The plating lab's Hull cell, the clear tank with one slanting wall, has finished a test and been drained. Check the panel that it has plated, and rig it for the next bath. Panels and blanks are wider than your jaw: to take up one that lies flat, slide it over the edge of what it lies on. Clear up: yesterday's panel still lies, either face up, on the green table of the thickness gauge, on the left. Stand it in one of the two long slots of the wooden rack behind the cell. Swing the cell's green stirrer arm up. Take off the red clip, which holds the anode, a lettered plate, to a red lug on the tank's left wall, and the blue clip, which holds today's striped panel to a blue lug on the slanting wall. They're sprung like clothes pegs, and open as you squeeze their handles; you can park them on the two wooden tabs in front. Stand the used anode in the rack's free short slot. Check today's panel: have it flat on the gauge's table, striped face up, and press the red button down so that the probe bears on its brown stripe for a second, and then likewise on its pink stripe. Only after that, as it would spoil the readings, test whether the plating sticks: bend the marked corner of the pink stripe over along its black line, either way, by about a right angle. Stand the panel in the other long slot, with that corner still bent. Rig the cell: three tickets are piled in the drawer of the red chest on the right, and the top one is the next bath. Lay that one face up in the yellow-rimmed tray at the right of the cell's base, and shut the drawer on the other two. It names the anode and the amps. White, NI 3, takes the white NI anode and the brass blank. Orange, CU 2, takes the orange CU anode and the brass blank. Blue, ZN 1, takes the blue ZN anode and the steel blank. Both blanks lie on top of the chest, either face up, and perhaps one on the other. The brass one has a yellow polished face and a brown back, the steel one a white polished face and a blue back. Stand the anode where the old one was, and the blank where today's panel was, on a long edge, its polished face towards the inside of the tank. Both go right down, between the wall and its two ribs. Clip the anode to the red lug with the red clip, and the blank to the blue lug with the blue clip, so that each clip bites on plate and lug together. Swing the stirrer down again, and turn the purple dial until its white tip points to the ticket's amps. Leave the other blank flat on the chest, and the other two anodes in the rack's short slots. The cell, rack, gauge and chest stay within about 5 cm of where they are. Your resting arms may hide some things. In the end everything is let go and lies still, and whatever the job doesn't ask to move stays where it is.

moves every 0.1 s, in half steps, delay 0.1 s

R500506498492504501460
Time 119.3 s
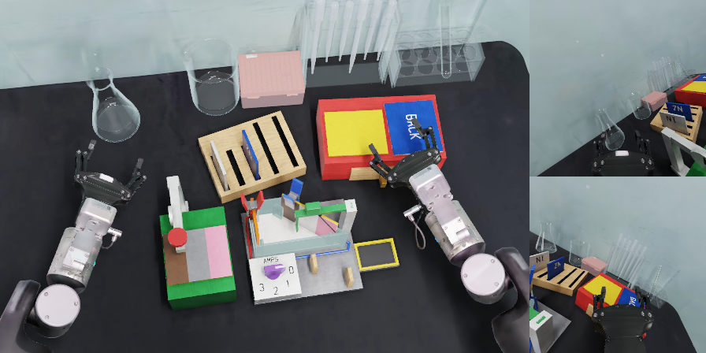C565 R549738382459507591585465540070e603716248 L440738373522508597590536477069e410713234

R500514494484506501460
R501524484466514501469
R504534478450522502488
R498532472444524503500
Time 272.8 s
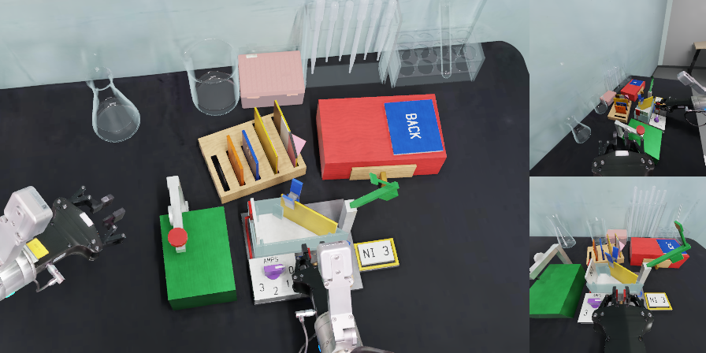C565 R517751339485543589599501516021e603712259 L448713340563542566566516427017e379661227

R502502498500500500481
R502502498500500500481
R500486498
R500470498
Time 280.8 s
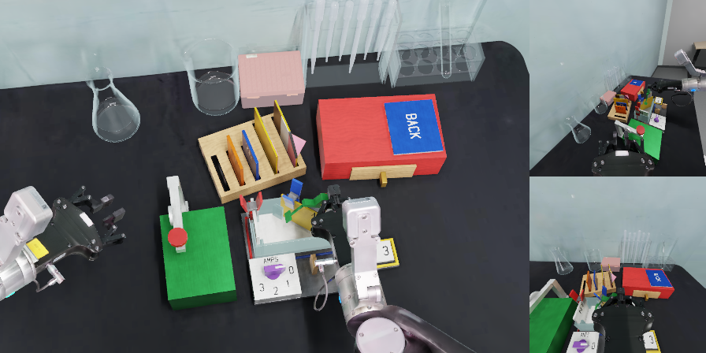C565 R522731354485525596599500515000e600717250 L448713340563542566566516427017e379661227

R470534496
R488520499
R494512500
R498504500
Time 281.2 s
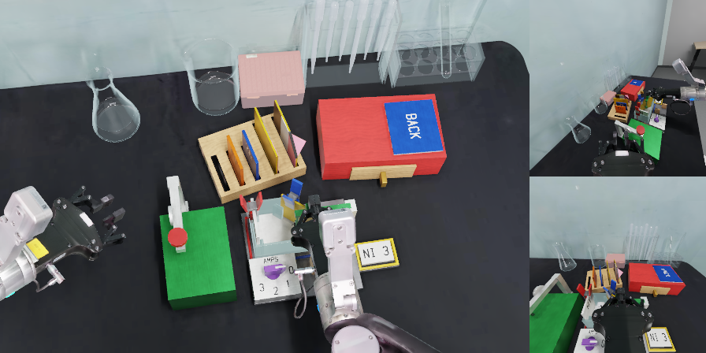C565 R516736353485525596599500516000e595720250 L448713340563542566566516427017e379661227

hold
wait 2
R501492492500500498525
R501482484500498498525
R500478480496488496520
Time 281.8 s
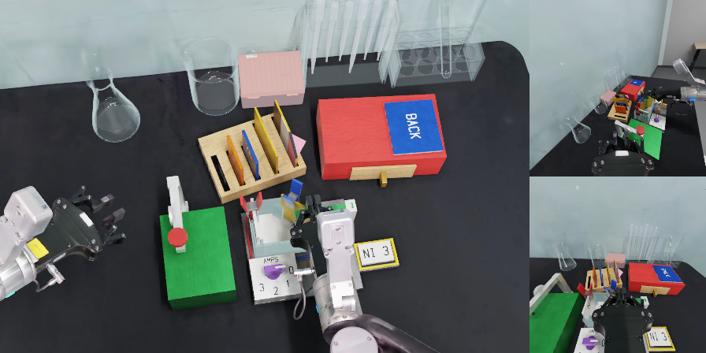C565 R516735353485525596599500516013e596720250 L448713340563542566566516427017e379661227

R500484478491482491505
R498488478489476487500
R492490479491470487500
R486504475485460483500
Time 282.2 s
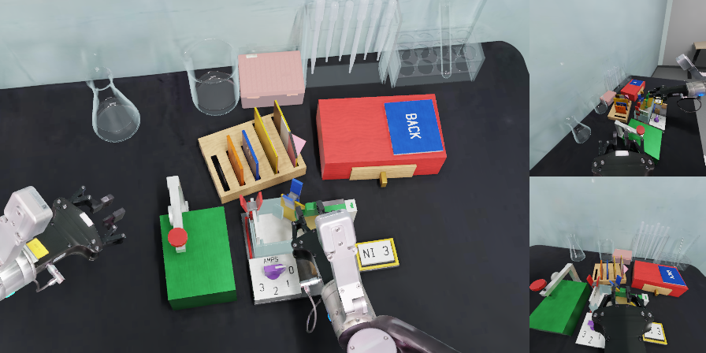C565 R514734347473534590595495531025e602716251 L448713340563542566566516427017e379661227

R480518470480452478500
R476526472480446476500
R474534472478444476500
R480544474476442476500
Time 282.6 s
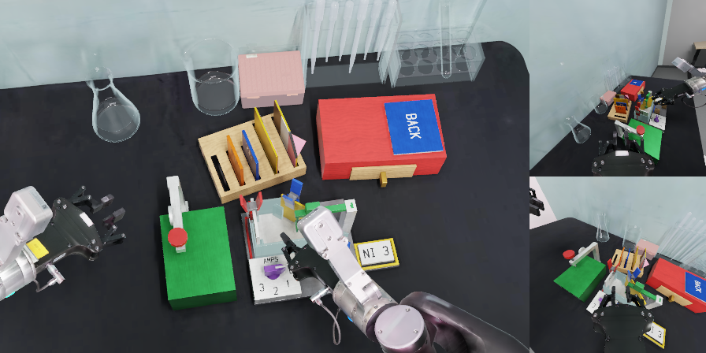C565 R508740339449552568576490564025e611706258 L448713340563542566566516427017e379661227

R482544478476442476500
R491542487478444476500
R491536487478446478500
R496522496485464485500
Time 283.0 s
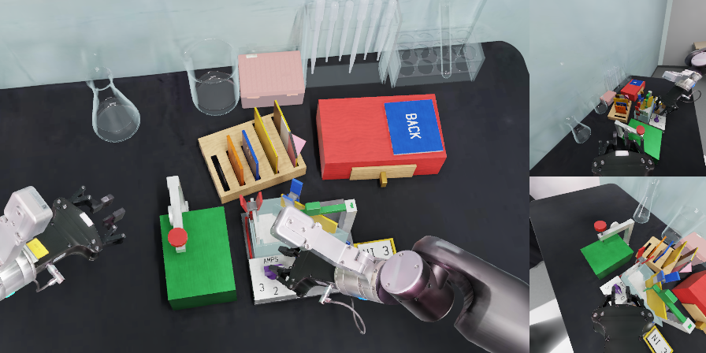C565 R503750332437571531540496592025e612696270 L448713340563542566566516427017e379661227

R498510502493480489500
R498506502496490496500
R498502502500494498500
hold
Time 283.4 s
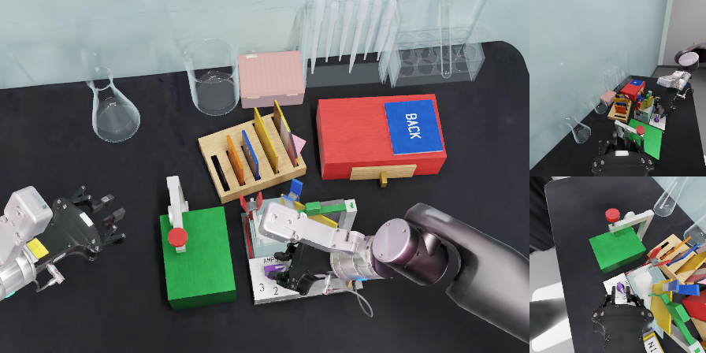C565 R503753331438577517526500596025e609692277 L448713340563542566566516427017e379661227

hold
hold
hold
R496510502
R492522503
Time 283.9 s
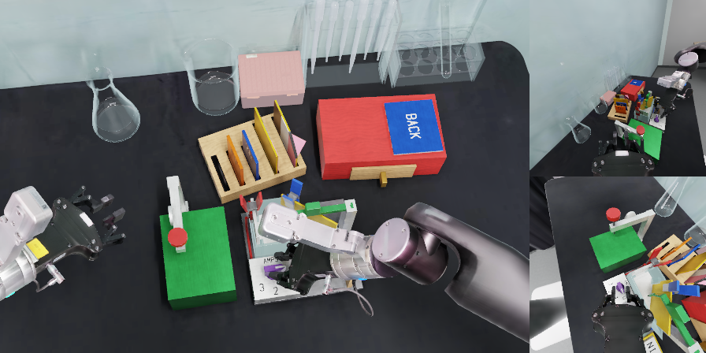C565 R503753332438577517526499597025e609692277 L448713340563542566566516427017e379661227

R490528501
R490530501
R494520500
R498512498
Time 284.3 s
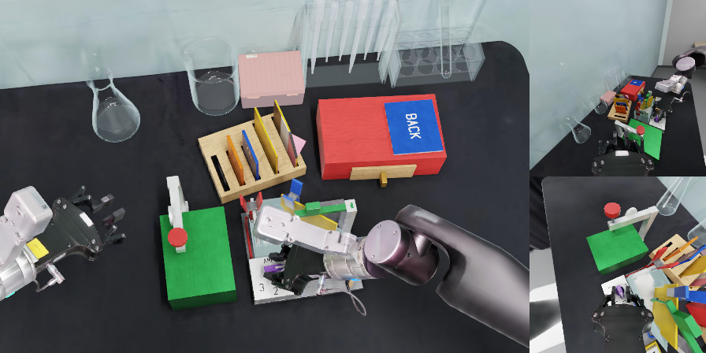C565 R501757332438576517525499597025e607693278 L448713340563542566566516427017e379661227

R500506500
R500504500
hold
hold
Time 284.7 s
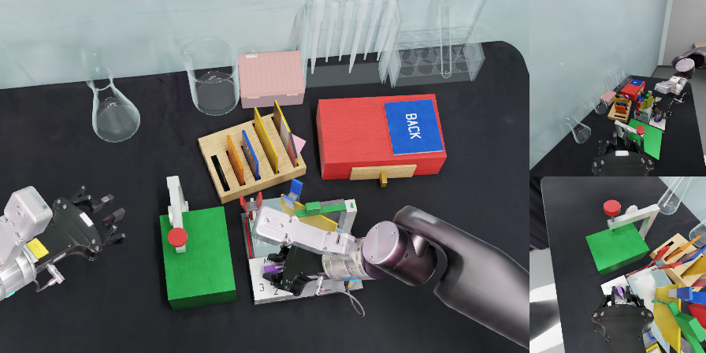C565 R501758332438577517525499597025e606694278 L448713340563542566566516427017e379661227

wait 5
R500500500498500500483
R500500500498500500483
R500500500498500500489
hold
